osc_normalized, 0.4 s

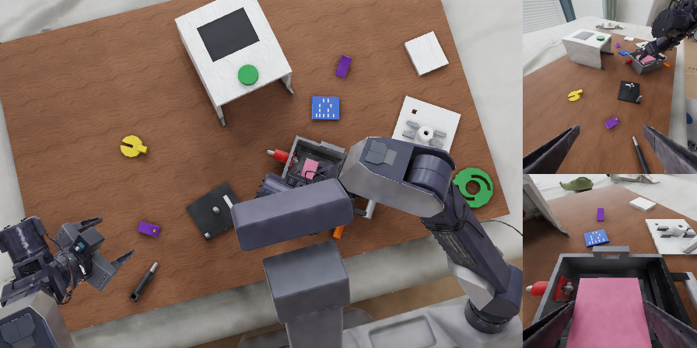R 276 -120 78, 40 -29 -87, -58 -81 0, 76. L 266 272 191, 29 -55 -78, -87 -50 4, 77. Camera 136 39 1342, 15 -4 -99, -28 -96 0

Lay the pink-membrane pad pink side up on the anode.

[0.002, -0.008, -0.006, -0.004, -0.004, 0.001, 0.25, 0.002, 0.002, 0.003, -0.019, 0.032, 0.017, -0.65]
